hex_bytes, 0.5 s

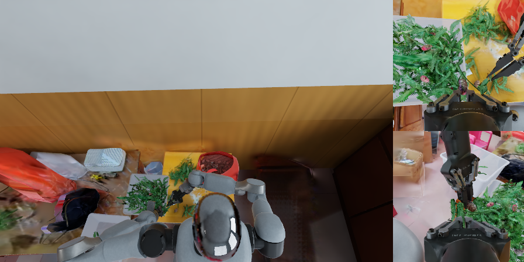R -225 1419 373, -66 65 -38, -59 -13 80, 6. L -281 1443 353, 5 91 41, 100 -1 -9, 13. Camera 1658, -2 83 56, 100 3 0

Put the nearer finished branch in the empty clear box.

7FD7EE7FE8107FE802C7C7FD8007FF8017FC801FFF
